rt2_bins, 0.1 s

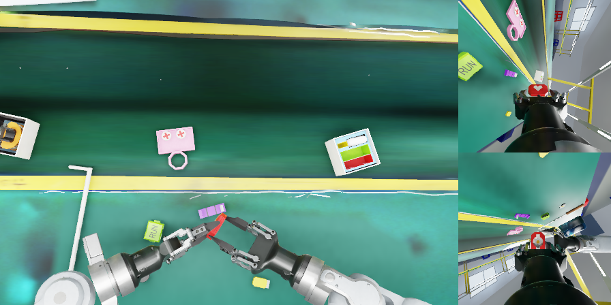R 367 -13 137, 42 84 -35, -76 53 38, 48. L 367 3 138, 39 -86 -33, 33 -20 92, 79. Camera 430 12 868, 13 -6 -99, 0 -100 6

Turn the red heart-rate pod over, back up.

0 125 125 126 122 140 123 245 123 138 131 128 128 129 55
